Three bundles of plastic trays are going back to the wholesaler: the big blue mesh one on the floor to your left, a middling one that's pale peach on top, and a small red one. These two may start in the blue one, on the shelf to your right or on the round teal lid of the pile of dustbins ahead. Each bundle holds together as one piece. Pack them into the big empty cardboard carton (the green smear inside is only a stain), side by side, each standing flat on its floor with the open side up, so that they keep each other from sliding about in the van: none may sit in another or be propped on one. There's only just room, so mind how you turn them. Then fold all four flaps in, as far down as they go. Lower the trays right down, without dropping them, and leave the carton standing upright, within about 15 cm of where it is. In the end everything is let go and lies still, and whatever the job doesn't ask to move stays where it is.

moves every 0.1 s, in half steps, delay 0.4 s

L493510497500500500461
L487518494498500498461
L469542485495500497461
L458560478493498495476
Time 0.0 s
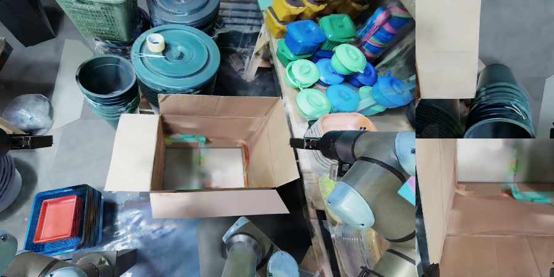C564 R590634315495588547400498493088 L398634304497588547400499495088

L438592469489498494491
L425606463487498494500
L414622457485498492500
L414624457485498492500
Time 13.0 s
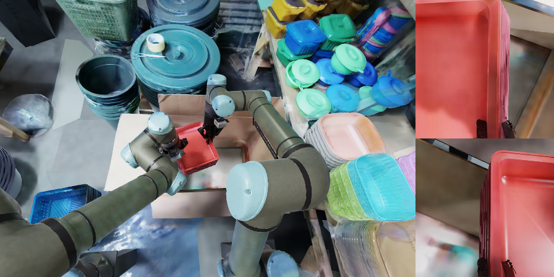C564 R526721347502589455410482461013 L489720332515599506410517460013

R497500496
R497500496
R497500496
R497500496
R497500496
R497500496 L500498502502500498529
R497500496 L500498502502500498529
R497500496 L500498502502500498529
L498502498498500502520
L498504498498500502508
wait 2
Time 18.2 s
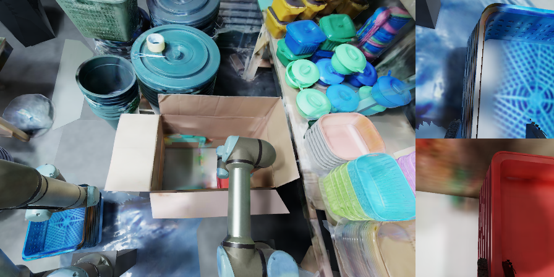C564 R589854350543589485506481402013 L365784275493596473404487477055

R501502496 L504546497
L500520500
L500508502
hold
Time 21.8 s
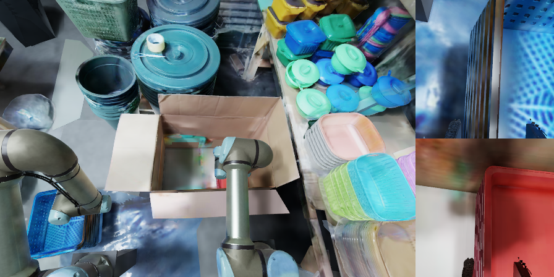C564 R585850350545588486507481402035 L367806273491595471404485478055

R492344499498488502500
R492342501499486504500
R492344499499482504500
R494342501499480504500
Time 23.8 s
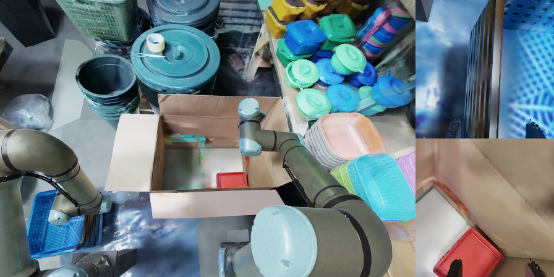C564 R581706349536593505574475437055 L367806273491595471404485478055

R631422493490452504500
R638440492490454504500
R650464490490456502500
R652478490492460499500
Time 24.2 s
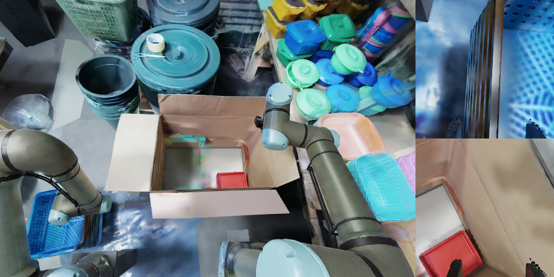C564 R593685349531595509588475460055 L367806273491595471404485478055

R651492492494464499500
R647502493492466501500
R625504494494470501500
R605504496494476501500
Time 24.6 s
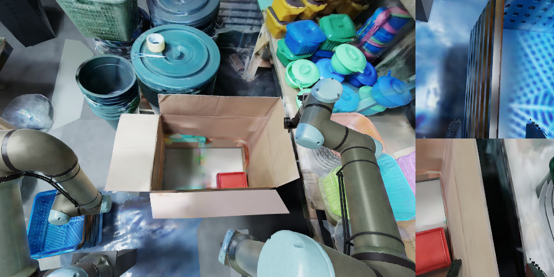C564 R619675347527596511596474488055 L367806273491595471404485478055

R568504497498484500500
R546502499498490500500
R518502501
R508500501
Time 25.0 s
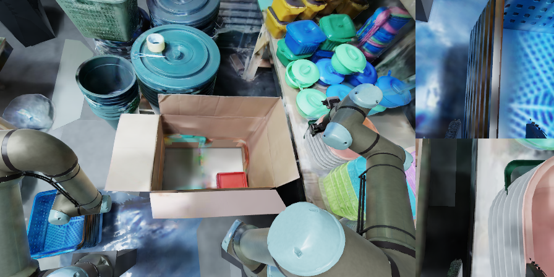C564 R646675345524596513596474511055 L367806273491595471404485478055

hold
hold
hold
R502510502
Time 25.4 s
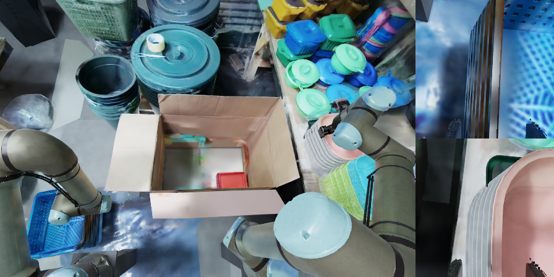C564 R652676345524596513595475516055 L367806273491595471404485478055

R506520501
R512548502
R518568501
R519576503
R519570503
R512550502
R508536501
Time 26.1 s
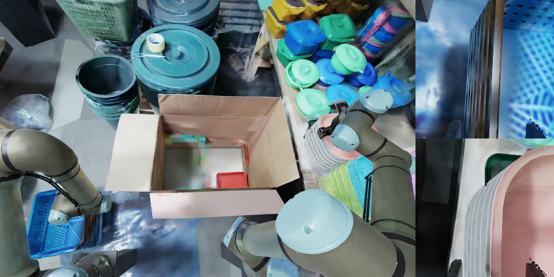C564 R654682346524596513595474515055 L367806273491595471404485478055

R502516502500500500460
R500510500498500500460
R500504500498500500460
R500502500500500500463
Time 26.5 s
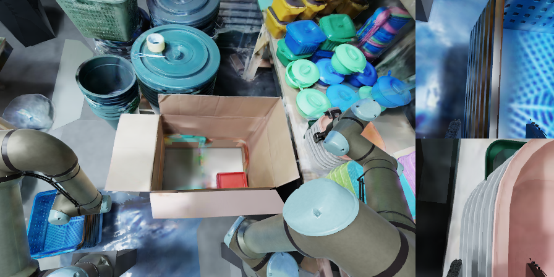C564 R657692346524596513595474515055 L367806273491595471404485478055

R500500500500500500475
R500500500500500500475
R500500500500500500475
hold
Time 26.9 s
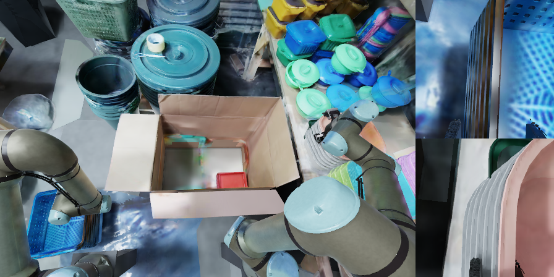C564 R657693346523596512596475516025 L367806273491595471404485478055

hold
hold
hold
R500490500
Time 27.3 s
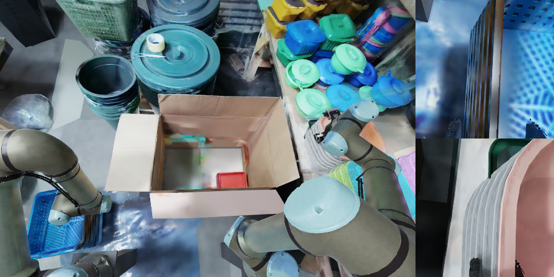C564 R657693346524596512595475516025 L367806273491595471404485478055

R500478500
R496448501
R496420503
R483386509
R472366515
R449352522
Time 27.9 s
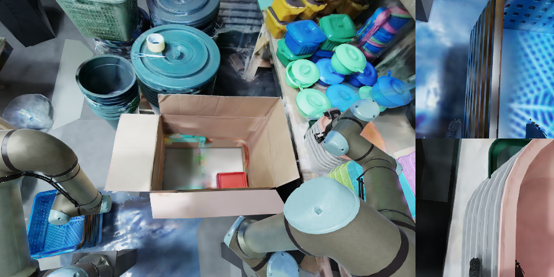C564 R656690346523597512596475516025 L367806273491595471404485478055

R437352524
R406378523500502500490
R390402522
R359446518500504500490
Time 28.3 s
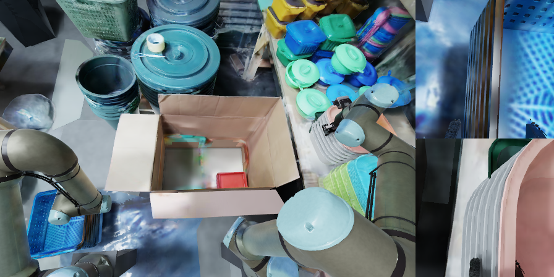C564 R652669348523597512596475516025 L367806273491595471404485478055

R347468518
R330492515502504500490
R332496513502504500490
R330498513500506500490
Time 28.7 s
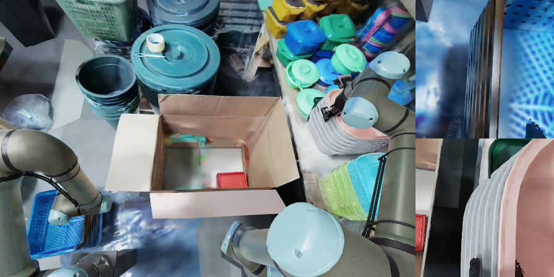C564 R633650353523597512596475515025 L367806273491595471404485478055

R332496513
R333496516500504500490
R332498515502504500490
R333500516
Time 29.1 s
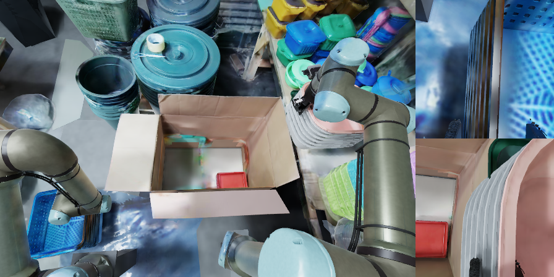C564 R602650355523597511596475512025 L367806273491595471404485478055

R332500515500504498490
R338518516500504498490
R341534517500506500490
R367572517
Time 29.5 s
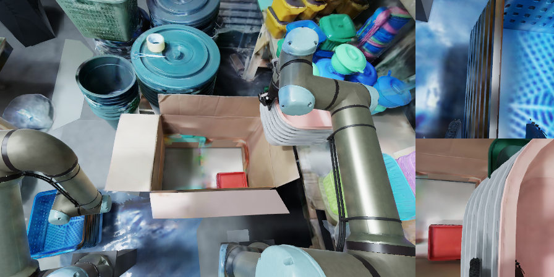C564 R571650358524597511597475509025 L367806273491595471404485478055

R387592518
R427632514
R451650512500502498490
R485666508
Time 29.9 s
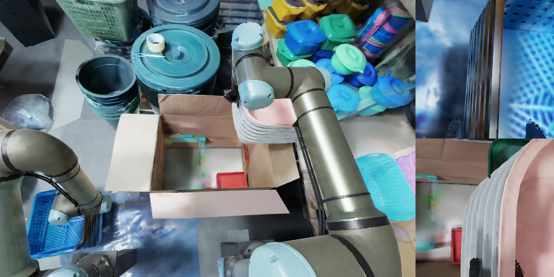C564 R543655361524597510597475506025 L367806273491595471404485478055

R497666509
R507668507
R507668509
R507668509
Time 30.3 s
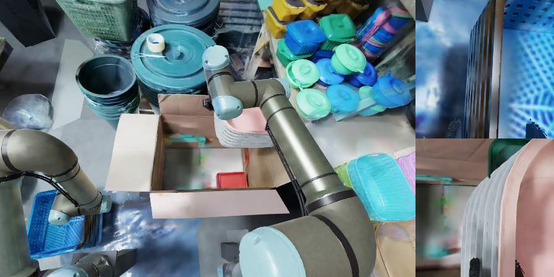C564 R532681364524596510597475505025 L367806273491595471404485478055

R507668509
R509668507
R509668507
R509668509
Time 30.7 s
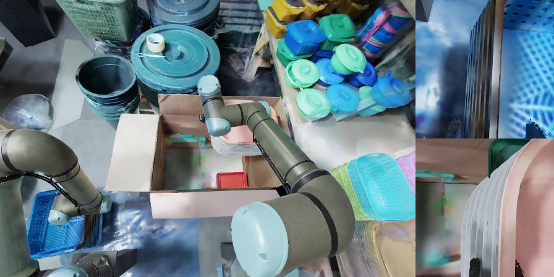C564 R533708365525596510597475505025 L367806273491595471404485478055

R510668511
R510668513
R512668512
R513668516
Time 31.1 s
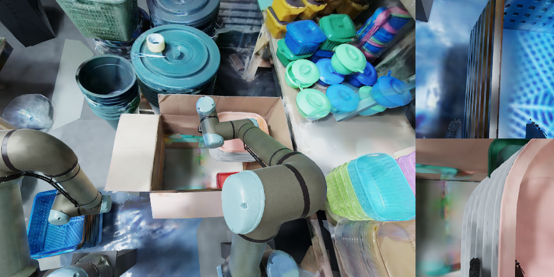C564 R534742367525596510597475505025 L367806273491595471404485478055

R513666520
R516666522
R516664524
R518658523
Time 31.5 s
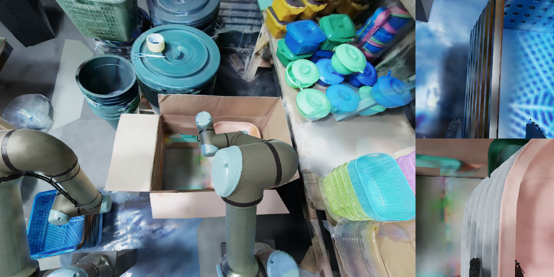C564 R536769369525596510597475505025 L367806273491595471404485478055

R516648526
R516622522
R513602518
R510566513
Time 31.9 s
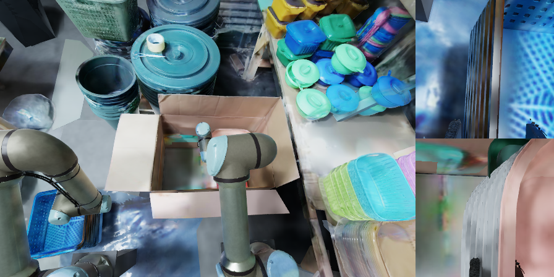C564 R539803373525596510597475505025 L367806273491595471404485478055

R506546509
R503518506
R502508502
hold
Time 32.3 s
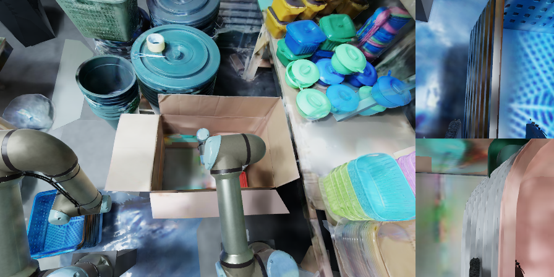C564 R541823376525596510597475505025 L367806273491595471404485478055

hold
hold
R502510500 L500512502
R502520500 L502524502
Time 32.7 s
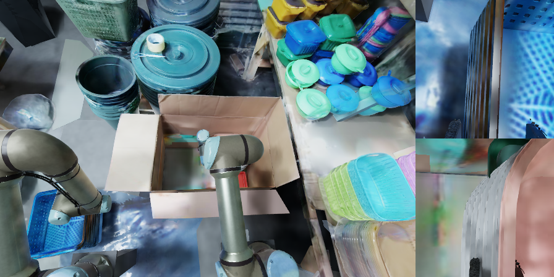C564 R541825377525596510597475505025 L367807273491595471404485478055

R504538501498500500490 L499554496
R507548503 L498574486
R506554501496500501490 L495584479
R506554499 L492578475
R504552499 L493556481
R502552500 L496538485
R500550502 L497516492500500500460
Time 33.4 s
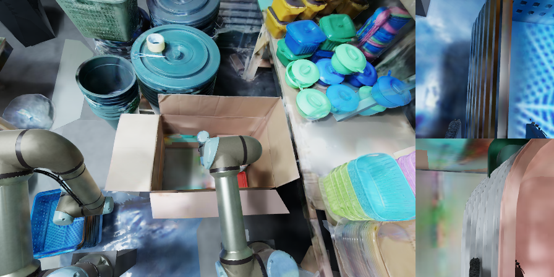C564 R542833377525597509597475506025 L367818272491595472404485479055

R500550502 L497510494500500500460
R502548498 L497504496500500500460
R502542498 L497502496500498500461
R502530498 L499502496500498500476
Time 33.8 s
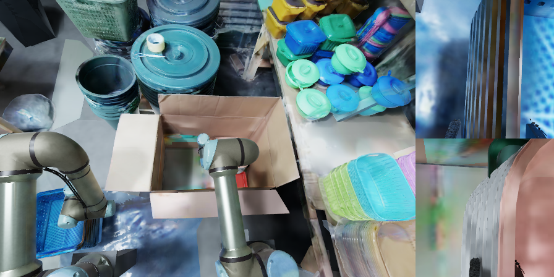C564 R543842377524597509597475506025 L366826269491595472404485479054

R502522498 L499498496500498500481
R502512498 L497498496500498500481
R502508498 L497498496500500500481
R500500500 L500500500
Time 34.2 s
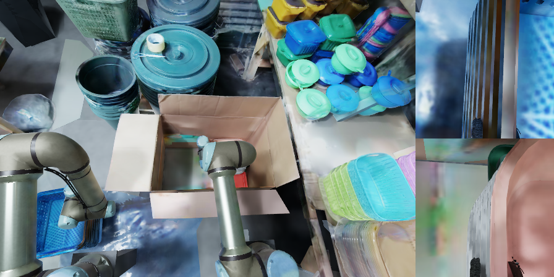C564 R543849377524597508597475506024 L366826269491596472403485479020

R500500500
R501492496
R506492497
R504492499
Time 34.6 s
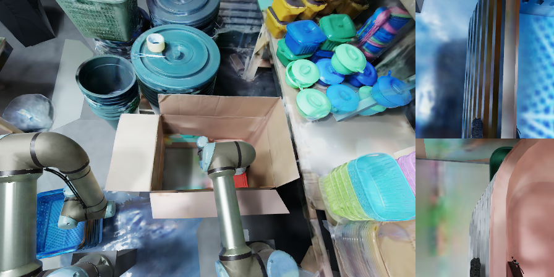C564 R543850377524597509597475506024 L366826269492596472403485479020

R501496504
R500496502
hold
hold
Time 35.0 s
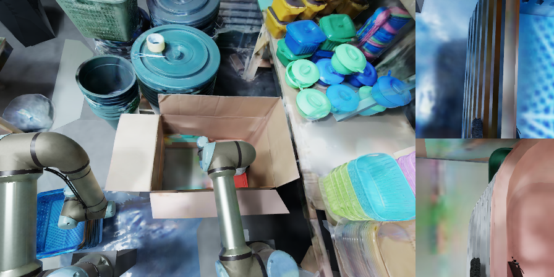C564 R543849377524597508597475506024 L366826269492596472403485478020

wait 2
R500490500
R498482500
R498464498504500499490
R495452497506500501490
R495448493516498501490
R493452491523498502490
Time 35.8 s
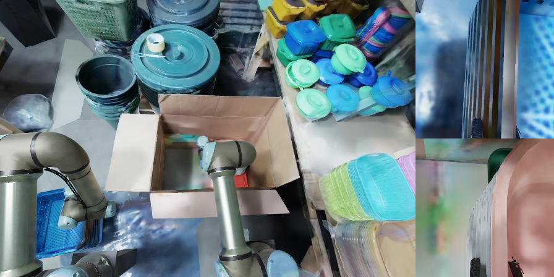C564 R543847377524597508597475506024 L366826269491596472404485478020

R494468489523498502490
R497476492516500501490
R499490496506500501490
R498496498
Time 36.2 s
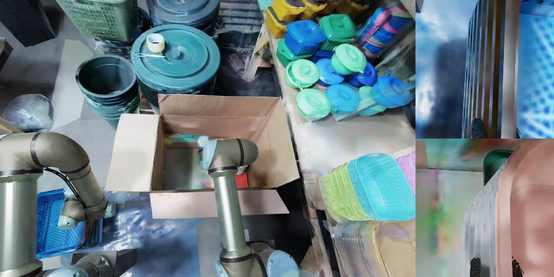C564 R542839376524596515597475505024 L366826269491596472404485478020

hold
hold
hold
hold
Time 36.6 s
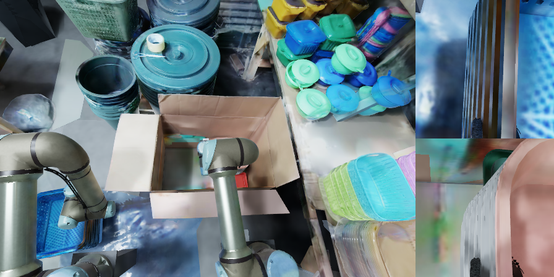C564 R542836375523595523597476503024 L366826269491596472404485478020

R500502498502500498490
R499502494
R500506488501500496490
R499510480499500494490
R501510480
R501508484501502496490
R502506488
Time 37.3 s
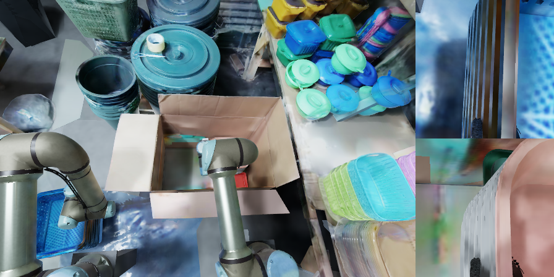C564 R541835375524594524597475502024 L366826269491596472404485478020

R501506492
R501504504
R503502516
R502500524
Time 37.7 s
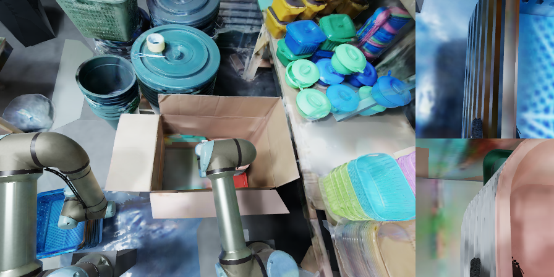C564 R541836372527593525596472501024 L366826269491596472404485478020

R504500524498498500490
R504502514
R503504504
R501504496
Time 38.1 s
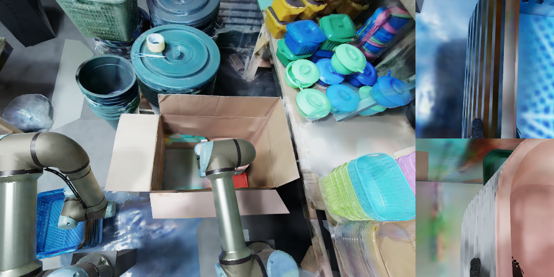C564 R541836375527593525596472502024 L366826269491596472404485478020

R501504496
R501504496
R501504496
R502502498
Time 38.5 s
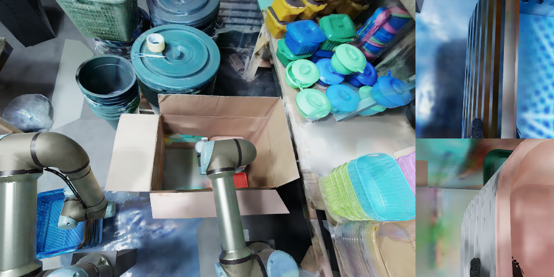C564 R542836376526593524596472503024 L366826269491596472404485478020

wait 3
R502508500
R504516499
R504526501
R503530504
R501532504
R500532502
R500532502
R500532502
R500526502
